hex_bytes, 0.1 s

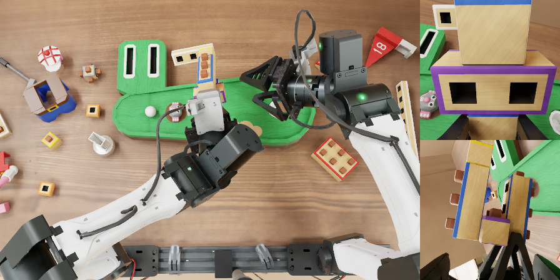R 77 647 297, -79 53 30, 45 84 -31, 63. L 1 712 277, -1 49 87, 98 -18 11, 32. Camera 907, -1 96 28, 100 1 0

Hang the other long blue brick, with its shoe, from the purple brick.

8038048058428278495A28288017F87D37C472DD11
